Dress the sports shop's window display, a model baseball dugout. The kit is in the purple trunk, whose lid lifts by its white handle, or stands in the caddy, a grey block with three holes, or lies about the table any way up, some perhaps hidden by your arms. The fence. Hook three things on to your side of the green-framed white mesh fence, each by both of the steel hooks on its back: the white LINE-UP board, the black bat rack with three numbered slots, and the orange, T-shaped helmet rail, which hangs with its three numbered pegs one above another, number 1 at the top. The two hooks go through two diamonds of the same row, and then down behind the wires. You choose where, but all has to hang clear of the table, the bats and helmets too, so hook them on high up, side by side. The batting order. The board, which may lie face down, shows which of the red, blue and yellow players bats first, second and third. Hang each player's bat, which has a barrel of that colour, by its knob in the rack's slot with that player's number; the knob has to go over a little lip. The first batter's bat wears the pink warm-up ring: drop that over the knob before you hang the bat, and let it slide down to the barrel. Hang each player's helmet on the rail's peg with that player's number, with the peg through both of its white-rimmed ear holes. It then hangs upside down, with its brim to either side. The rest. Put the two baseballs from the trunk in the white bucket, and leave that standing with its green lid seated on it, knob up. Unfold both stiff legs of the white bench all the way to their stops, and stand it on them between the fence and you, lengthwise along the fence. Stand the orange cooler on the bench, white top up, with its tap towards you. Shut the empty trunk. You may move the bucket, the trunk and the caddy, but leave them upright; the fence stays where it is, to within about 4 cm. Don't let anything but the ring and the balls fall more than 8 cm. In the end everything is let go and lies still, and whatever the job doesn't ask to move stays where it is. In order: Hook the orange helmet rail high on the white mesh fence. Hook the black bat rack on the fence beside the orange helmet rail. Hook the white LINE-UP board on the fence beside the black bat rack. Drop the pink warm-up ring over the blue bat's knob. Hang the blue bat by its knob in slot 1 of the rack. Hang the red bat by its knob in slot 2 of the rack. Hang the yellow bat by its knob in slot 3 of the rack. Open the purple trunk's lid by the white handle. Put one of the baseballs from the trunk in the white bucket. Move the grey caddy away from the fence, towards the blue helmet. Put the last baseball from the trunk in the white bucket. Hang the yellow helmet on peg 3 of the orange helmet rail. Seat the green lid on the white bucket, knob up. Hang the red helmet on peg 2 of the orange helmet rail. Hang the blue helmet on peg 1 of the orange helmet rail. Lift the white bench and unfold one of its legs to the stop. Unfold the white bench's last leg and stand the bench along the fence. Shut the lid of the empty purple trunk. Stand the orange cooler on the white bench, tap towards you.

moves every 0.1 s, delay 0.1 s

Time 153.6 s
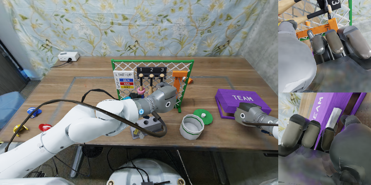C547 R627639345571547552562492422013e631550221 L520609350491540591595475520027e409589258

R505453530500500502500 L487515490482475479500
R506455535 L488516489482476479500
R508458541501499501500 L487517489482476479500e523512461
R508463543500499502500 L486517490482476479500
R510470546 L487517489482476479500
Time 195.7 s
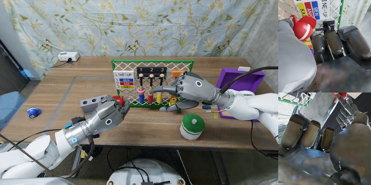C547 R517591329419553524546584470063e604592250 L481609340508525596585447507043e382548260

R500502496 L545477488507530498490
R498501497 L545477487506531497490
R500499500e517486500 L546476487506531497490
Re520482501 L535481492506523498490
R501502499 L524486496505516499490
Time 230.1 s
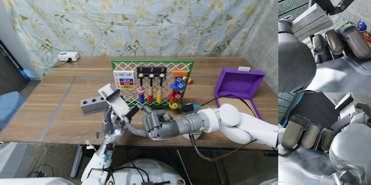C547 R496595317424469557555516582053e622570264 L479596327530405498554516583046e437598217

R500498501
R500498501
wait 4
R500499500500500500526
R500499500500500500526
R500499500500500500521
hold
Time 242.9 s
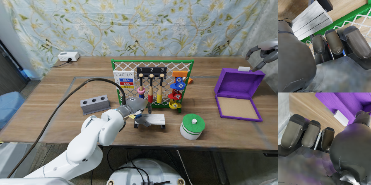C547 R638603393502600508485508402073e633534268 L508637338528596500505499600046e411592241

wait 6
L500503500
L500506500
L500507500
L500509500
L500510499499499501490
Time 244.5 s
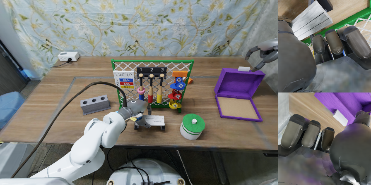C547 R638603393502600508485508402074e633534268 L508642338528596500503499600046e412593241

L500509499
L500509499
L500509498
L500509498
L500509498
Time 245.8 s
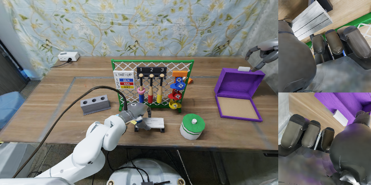C547 R638603393502600508485508402074e633535268 L508646338528596500504499600046e413593240

R499516495500501499500 L500501499499500500526
R498524492 L498496500500500500522
R497527491 L497491501500500500505
R498521489 L492475501
R498514487 L489462501
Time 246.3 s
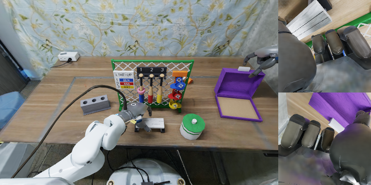C547 R637611390502600508484508402074e633537265 L508644337528596499504500600068e412593240

R497504484501500499500 L490463503
R496500481 L493472502
R495499476501500500500 L495486501
R495498473501500500500 L497494501
R494500463502500500500e500525453
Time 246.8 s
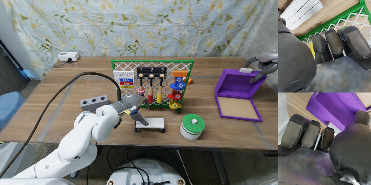C547 R636612382503599510483511402074e633542253 L504632338528596499504499600068e409591241

R492500454503499499500e498542441
R494502446504501500500e493546433
R496503445504501501500
R495511451503501501500
R494515456503500500500
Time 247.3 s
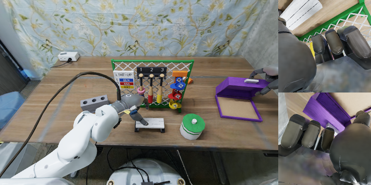C547 R633615360504599515484516403074e630555230 L504632338528596499504499600068e408590241

R492521458503500500500
R492526460503500500500
R493532463503500500500
R493535466502500500500
R493540470502500500500
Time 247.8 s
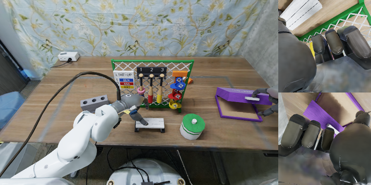C547 R631627342506598521484522404074e623562212 L504632338528596499504500600068e408590241

R493543473502500500500
R494541479502500501500
R496537484
R497526490
R498516495501500501500
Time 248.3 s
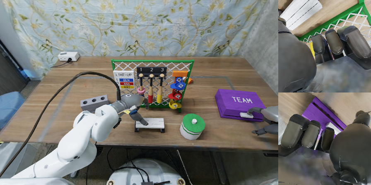C547 R629644333506597524484525404074e618565206 L504632338528596499504500600068e408590241

R499507499
R499504500
hold
hold
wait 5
R499492492499500500480
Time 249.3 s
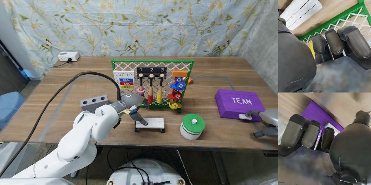C547 R629645334505596526484526405074e617566205 L504632338528596499504500600068e408590241

R497483485499500500480
R488477495500504503491
R480474510501508507500
R471479530503512510500
R468485544503514511500
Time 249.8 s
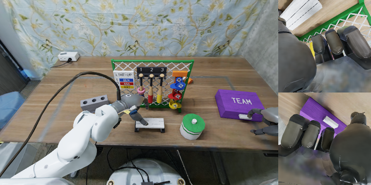C547 R624638333501597524474524406054e615567202 L504632338528596499504500600068e408590241

R463489550503514512500
R462488552504514512500
R464491553504513513500
R466493555503512513500
R471494557503511512500
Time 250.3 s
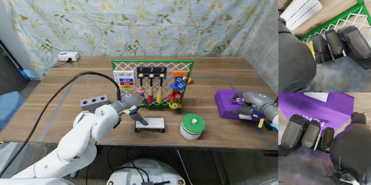C547 R608636357487595528444517419054e606584216 L504632338528596499504500600068e408590241

R473495557503510511500
R476497557502509511500
R476498557502509512500
R477499557503509512500
R476502556504508512500
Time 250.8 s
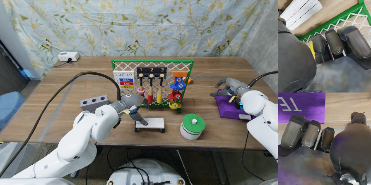C547 R597636383475590534429507430054e596596240 L504632338528596499504500600068e408590241

R475507554508507511500
R475512552510506511500
R473519548511505511500
R475520547512505511500
R481516535510504509500
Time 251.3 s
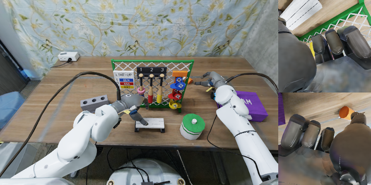C547 R584642408463576553421504439054e582601258 L504632338528596499504500600068e408590241

R488512524506502506500
R497505512503501503500
R501501505
R502498501
R502498501
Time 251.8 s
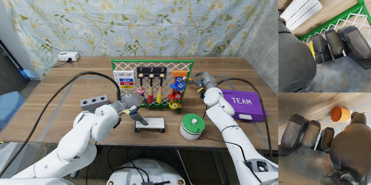C547 R580646414460572557420503440054e577601265 L504632338528596499504500600068e408590241

R502498500
R502498501
R502498500
R502499500
hold
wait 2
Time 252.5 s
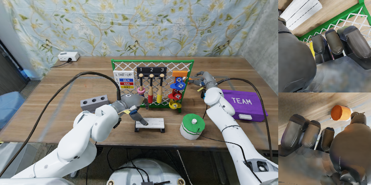C547 R581645414460571557420503440054e577600266 L504632338528596499504500600068e408590241

hold
R497506506
R495510510
R492511511500500500500
R493509510
R494508508
R495506506
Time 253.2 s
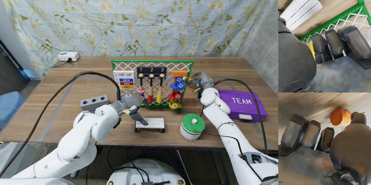C547 R579650418460571558420503441054e576599270 L504632338528596499504500600068e408590241

R495505506
R495505506
R495505506
R495504505
R496502503
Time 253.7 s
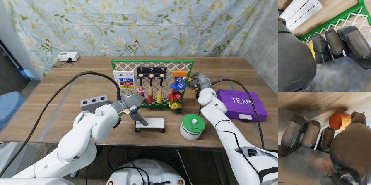C547 R578653420460571558420503441054e575598274 L504632338528596499504500600068e408590241

R498501501
hold
hold
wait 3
R499499501501500500460
R499499500501500500460
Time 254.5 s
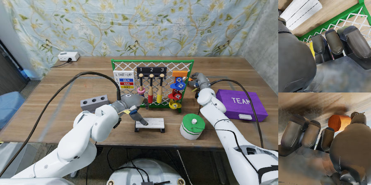C547 R577652421460571558420504441033e574598274 L504632338528596499504500600068e408590241

R499501500500500500469
R499501500500500500469
R500500500500500500469
hold
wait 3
R500492500 L493496500503502497486
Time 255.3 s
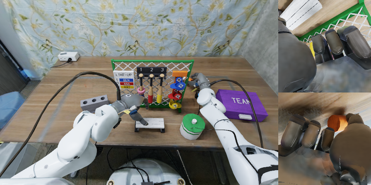C547 R577653421460571558420503441033e574598273 L504632338528596499504500600068e406588239

R500484500 L486492499507504494486
R500468492502500497490 L473488499511505490494
R501458484503499494490 L466485498513507487500
R501461467505498489490 L455484500511506484500
R501469453506496485490 L449482502507504482500
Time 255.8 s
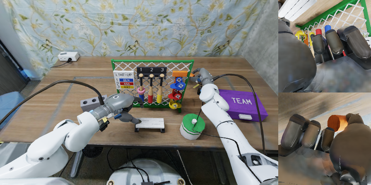C547 R578637416466572561421513440033e577600263 L494624336550586511512481597055e395576232

R499478444506495484490 L453477503504502478500
R499480443506496484490 L461473502501502474500
R498478445507496484490 L487470496502502472500
R498478445506495483490 L508467493504502473500
R497477445507495484490 L526465488504503472500
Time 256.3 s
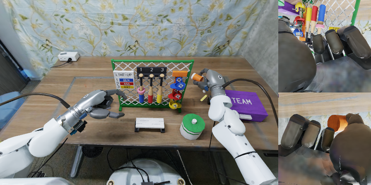C547 R578625390482572567434542438033e584601237 L484608334583554512506470595055e391570229

R496475446509495486490 L529465488504503473500
R492474447510493490490 L524474491503502480500
R490474449511492492490 L517482494502501486500
R490472451513492493490 L508492498501500493500
R488472451513492494490 L503498499
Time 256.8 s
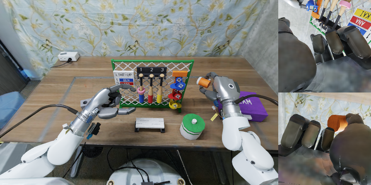C547 R574609366485558580450565443033e592593213 L494595330596525511499464593055e399581229

R487473452513492494490
R487472452513492494490
R487472453513492495490
R486472453513491494490
R475478459513489490490
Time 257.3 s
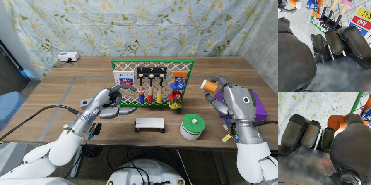C547 R567594343478538590464582456033e597582200 L494595330596525511498464593055e400581229

R465483465514487487490
R454494479512486484490
R448505490510485482490
R445507497510485482490
R445506499510486481490e505514525
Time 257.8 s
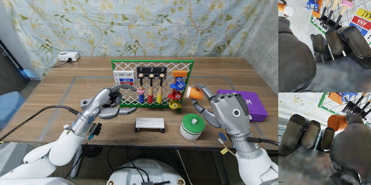C547 R544591332465528589501596471033e603580202 L494596330596525511498464593055e400582229

R445506499510486481490e505514527
R445505500510486482490
R444505500510485481490
R443504499510485481490
R457500500508489486490
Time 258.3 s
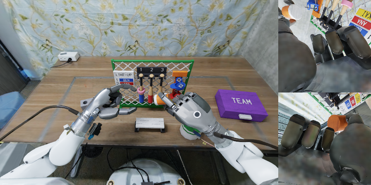C547 R519596331454527584536593489033e606585214 L494596330596525511498464593055e400582229

R469498500506492492490
R485499500503496496490e506500515
R494499500e506498508
hold
hold
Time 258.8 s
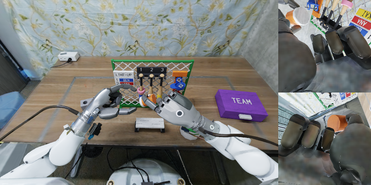C547 R508596331449527582546589499033e608586223 L494596330596525511498464593055e400582229

hold
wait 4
L508503501500500499500
L514506501499500497500
L515506501498500496500
L512505502498500497500
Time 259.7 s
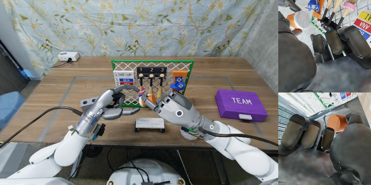C547 R508596331449527582546589500033e608586223 L498597330597522511497465594055e403584230

L510504502
L508503501
L507503501
L508502501
L508503501
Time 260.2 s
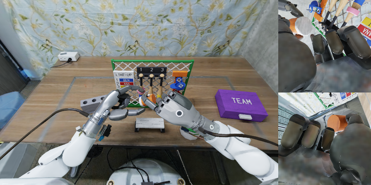C547 R508596331449527582546589500033e608586223 L502598331597521511497466594055e406587230

L507502501
L503502501
hold
hold
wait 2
L501501500500500500460
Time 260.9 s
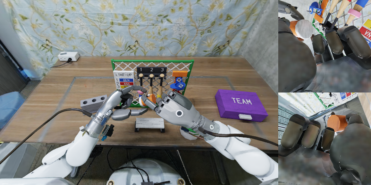C547 R508596331449527582546589500033e608586223 L504599331597521511497466594055e407588231

L500500500500500500460
L500500500500500500469
L500500500500500500470
L500500500500500500470
hold
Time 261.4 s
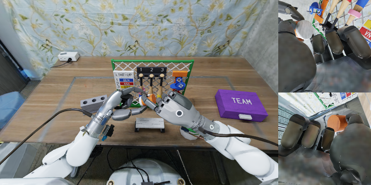C547 R508596331449527582546589500033e608586223 L504599331597521511497466594033e407589231

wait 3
R500500500500500500524
R500500500500500500524
R500500500500500500520
R500500500500500500505
hold
hold
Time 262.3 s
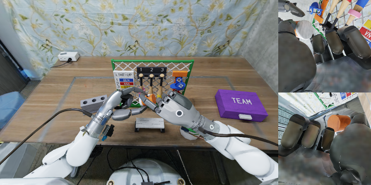C547 R508596331449527582546589500053e609585222 L504599331597521511497466594033e407589231

hold
R503499496
R505498492
R515494480
R523491471
R538490477496502500500 L501504501507503506490
R549491487493504501500e525457478 L502507502513506511490
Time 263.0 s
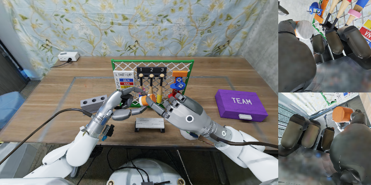C547 R517591322449528581545589497053e614577215 L505600330597524510500463593033e407588233

R554492494492505500500e523456480 L500510506519509517490
R554494494492505499500 L500512508524511521490
R554497497488508499500 L499511510526511522490
R555501500484512499500 L500510511526511521490
R555505501481514498500 L501510510526511522490
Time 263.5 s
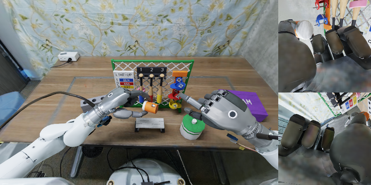C547 R541588322457540581541588478053e621559205 L506607331586551507531438572033e404587246

R555507501480514497500 L501509510526511522490
R555508499481511495500 L502508508526512521490
R555508498483508495500 L504507507526512521490
R543507498488505495500 L505508505525513521490
R532506498492504495500 L506508503525513521490
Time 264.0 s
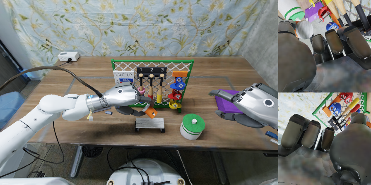C547 R568591323475567570537573443053e621544195 L507616335558578523572437528033e402582261

R516504498496502498500 L506508503526513522490
R507502499 L507509502526513522490
R502502499 L507509502525513521490
L507510501525513522490
L507511500525514522490
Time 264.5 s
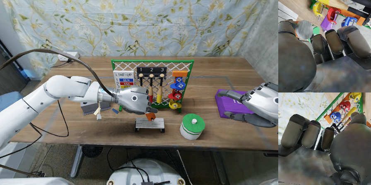C547 R571592322477570568537571440053e621541194 L508623338535581547593465492033e401578270

L509511499525514522490
L508508498518510516490
L508504495512508510490
L504502497506504505490
L503500497502502502490
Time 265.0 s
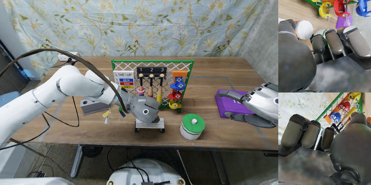C547 R572592322477570568537570440053e621540194 L510628339521571567595500470033e402575278

L502499498
L502499499
L502499499
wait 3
L500503499
L499506499
L499506499
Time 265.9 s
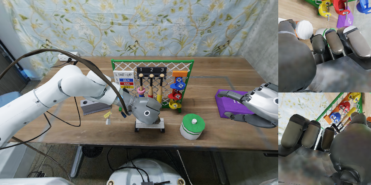C547 R572592322477570568537570440053e621540194 L511628339521570568595501469033e403575278

L498508499
L498509500500499501490
L498508500
L498508500
L498508500
